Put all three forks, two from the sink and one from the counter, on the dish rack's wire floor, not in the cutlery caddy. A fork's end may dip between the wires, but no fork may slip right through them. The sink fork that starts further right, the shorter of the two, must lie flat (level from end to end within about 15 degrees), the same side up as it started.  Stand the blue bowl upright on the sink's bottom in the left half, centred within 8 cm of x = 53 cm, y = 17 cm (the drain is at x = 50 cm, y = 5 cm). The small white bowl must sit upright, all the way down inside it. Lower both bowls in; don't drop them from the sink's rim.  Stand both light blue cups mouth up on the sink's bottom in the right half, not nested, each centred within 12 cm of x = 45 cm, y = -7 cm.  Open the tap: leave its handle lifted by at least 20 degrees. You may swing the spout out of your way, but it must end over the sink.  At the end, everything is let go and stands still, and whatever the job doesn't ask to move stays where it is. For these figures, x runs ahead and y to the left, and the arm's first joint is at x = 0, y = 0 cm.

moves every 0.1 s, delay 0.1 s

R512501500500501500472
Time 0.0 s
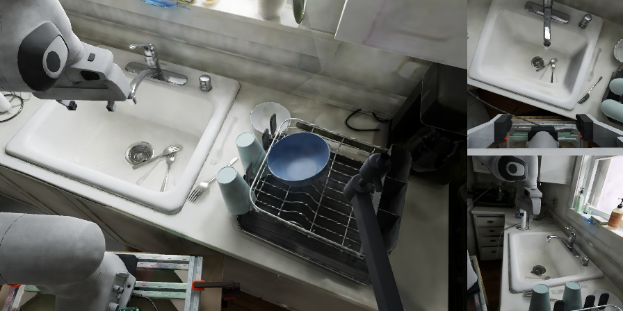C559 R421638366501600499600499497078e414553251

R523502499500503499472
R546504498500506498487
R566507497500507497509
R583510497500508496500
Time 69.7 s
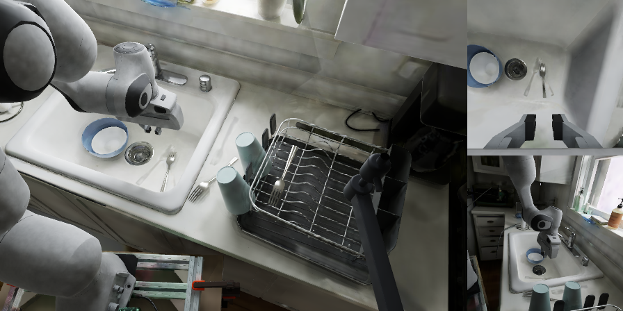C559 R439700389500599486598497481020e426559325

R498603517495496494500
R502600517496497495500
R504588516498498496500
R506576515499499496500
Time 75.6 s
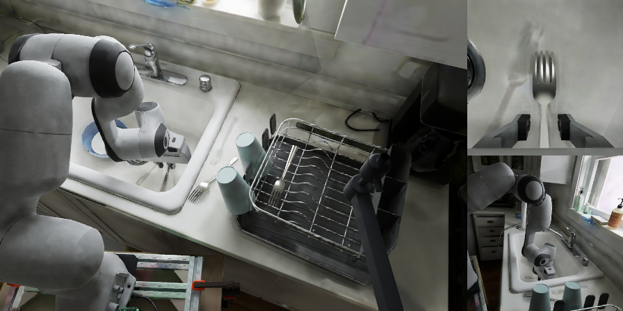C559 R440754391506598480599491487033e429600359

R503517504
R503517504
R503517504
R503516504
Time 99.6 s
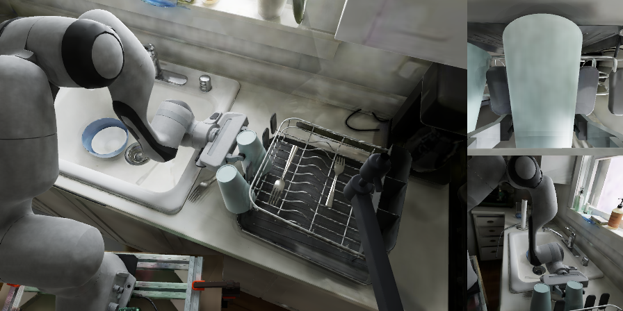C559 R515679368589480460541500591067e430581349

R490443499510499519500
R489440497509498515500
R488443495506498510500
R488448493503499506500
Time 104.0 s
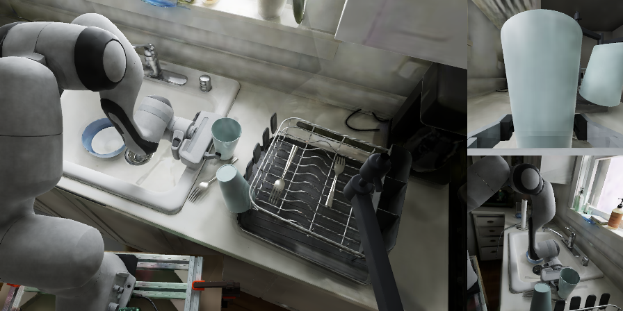C559 R496701381593501464464501407067e428591356

R500498500
R500498500
R500498500
R500498500
R500498500
R500498500
R500498500
R500498500
R500498500
R500498499
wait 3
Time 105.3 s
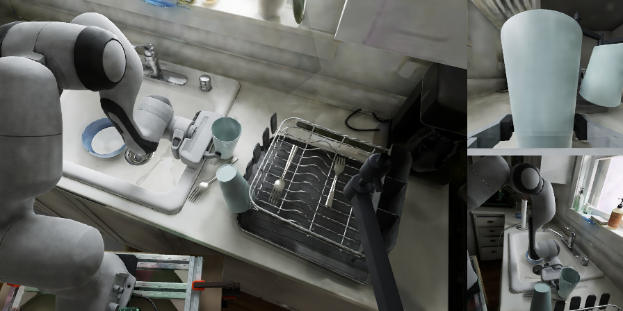C559 R496701381593501464464502407067e428591356

hold
R499500498499499500514
R499500498499499500511
R499500498499499500508
hold
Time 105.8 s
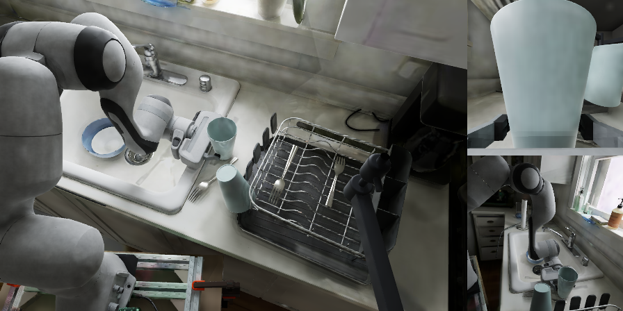C559 R496701381593501464464501407078e428591356

hold
hold
hold
hold
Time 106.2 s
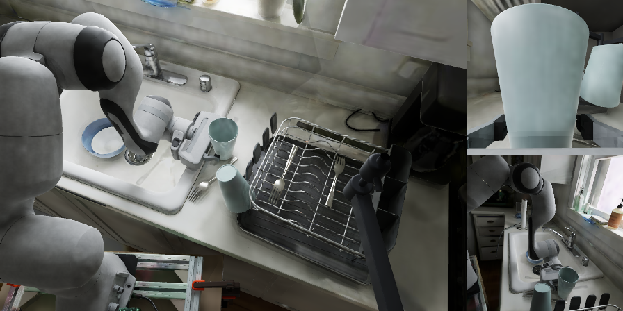C559 R496701380593501464464501407078e428590355

R490498506
R479496509
R464493514
R452491517501501500500
R453488516504505502500
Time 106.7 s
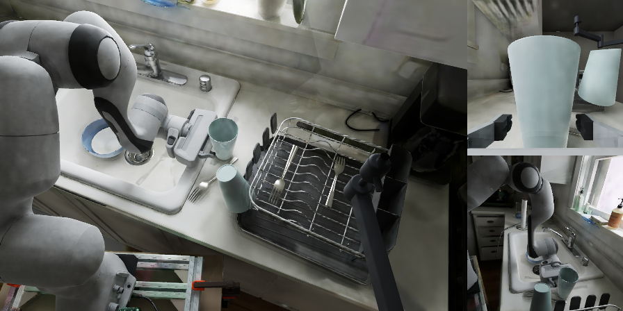C559 R489699384594501466466502406078e425589355

R460485514508508504500
R474479511515513507500
R484474509521518509500
R491469507528522511500
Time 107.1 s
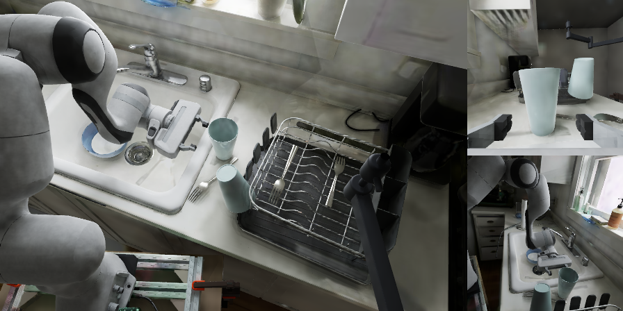C559 R478695386592506461461508408078e421584353

R493468507533525514500
R495468507536526515500
R495468505536526516500
R497471503536526515500
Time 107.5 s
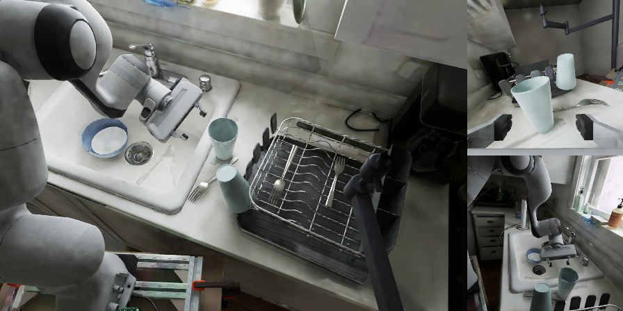C559 R475683389576535446436530429078e424572342

R498475500536526515500
R500481497536526514500
R502484495536526514500
R505489494535526514500
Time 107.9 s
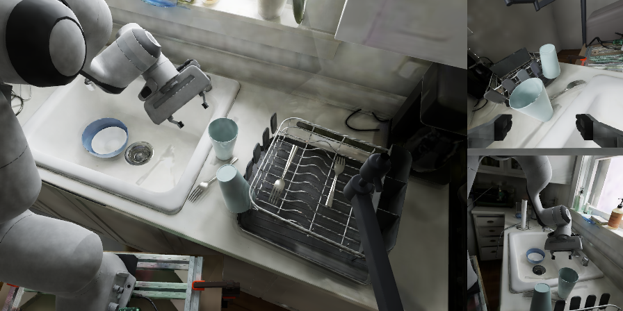C559 R475675390555565447417539461078e428562330

R508491493535526514500
R512494493535526513500
R515497492535526513500
R516498492533525512500
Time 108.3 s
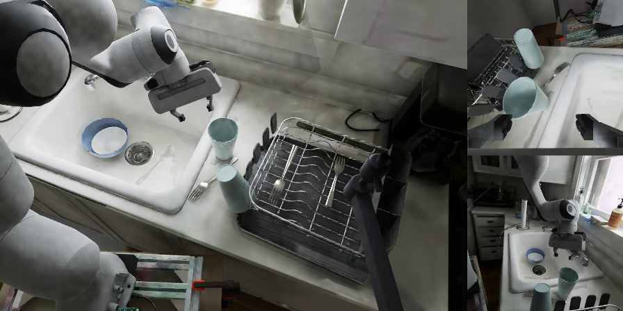C559 R478673389533587464406534497078e430555319

R516498492531524512500
R513498493526521510500
R511498495522517508500
R508498497516512506500
